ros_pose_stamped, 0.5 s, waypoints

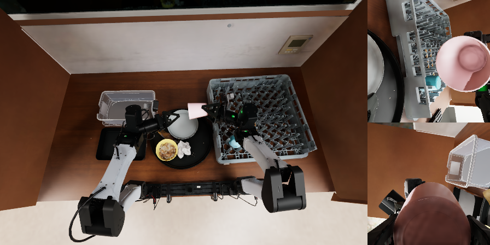R 338 -71 254, 37 93 -4, 13 -9 -99, 63. L 310 72 231, 39 -85 -35, -14 -43 89, 94. Camera 35 25 895, 36 0 -93, -4 -100 -1
right_pose: {position: {x: 0.3376, y: -0.0712, z: 0.2536}, orientation: {x: -0.716, y: 0.083, z: -0.184, w: 0.669}}
right_gripper: {position: 0.0630}
left_pose: {position: {x: 0.3101, y: 0.0717, z: 0.2309}, orientation: {x: 0.819, y: 0.048, z: 0.208, w: 0.533}}
left_gripper: {position: 0.0942}

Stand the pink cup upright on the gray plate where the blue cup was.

right_pose: {position: {x: 0.3400, y: -0.0399, z: 0.2549}, orientation: {x: -0.692, y: 0.161, z: -0.146, w: 0.688}}
right_gripper: {position: 0.0227}
left_pose: {position: {x: 0.2982, y: 0.0778, z: 0.2467}, orientation: {x: 0.751, y: 0.098, z: 0.146, w: 0.637}}
left_gripper: {position: 0.0954}
